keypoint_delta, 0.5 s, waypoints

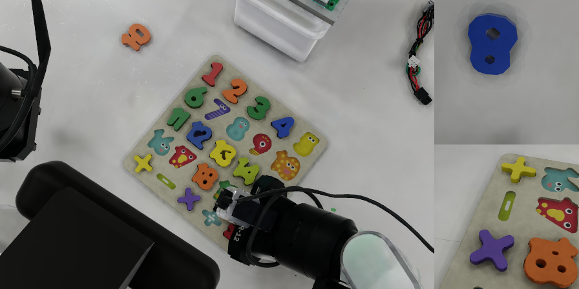R 14 806 53, -75 57 34, 41 -1 91, 0. L -267 770 166, 8 99 -6, 6 6 100, 42. Camera 826, 0 98 18, 100 0 0

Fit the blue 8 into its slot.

R502502499501502498501502498 L452484487497498516468505511
